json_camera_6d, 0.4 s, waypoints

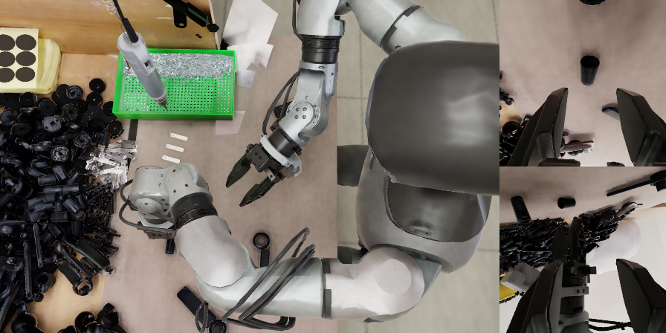R -21 43 656, -65 70 31, 54 70 -47, 38. L -146 126 693, -2 55 84, 100 9 -3, 38. Camera 756, 0 -24 -97
{"right": {"position": [-0.021, 0.043, 0.656], "rotation": [0.541, 0.138, 0.829, 0.538, 0.702, -0.468], "gripper": 0.038}, "left": {"position": [-0.146, 0.126, 0.693], "rotation": [0.088, -0.834, 0.545, 0.996, 0.087, -0.027], "gripper": 0.038}}

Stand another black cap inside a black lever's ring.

{"right": {"position": [-0.021, 0.043, 0.656], "rotation": [0.540, 0.138, 0.830, 0.539, 0.701, -0.468], "gripper": 0.039}, "left": {"position": [-0.149, 0.143, 0.728], "rotation": [0.079, -0.837, 0.541, 0.997, 0.080, -0.023], "gripper": 0.039}}
